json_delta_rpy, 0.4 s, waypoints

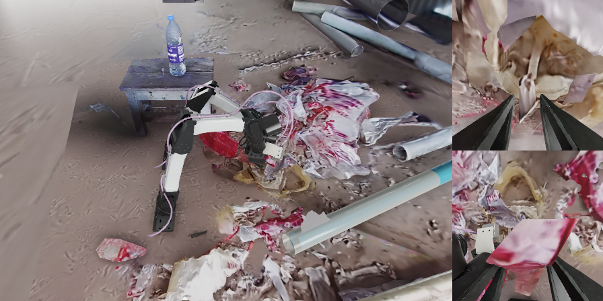R 401 -52 185, 26 15 -95, -36 -90 -24, 54. L 381 98 50, 2 11 -99, -19 -98 -11, 37. Camera 214 -970 1075, 3 74 -67, 100 -5 -1

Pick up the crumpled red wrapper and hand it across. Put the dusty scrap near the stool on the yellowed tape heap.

{"right": {"grip": 0.53}, "left": {"position": {"x": 0.3, "y": 8.2, "z": 39.4}, "rotation": {"roll": 0.2, "pitch": -2.3, "yaw": -0.3}}}
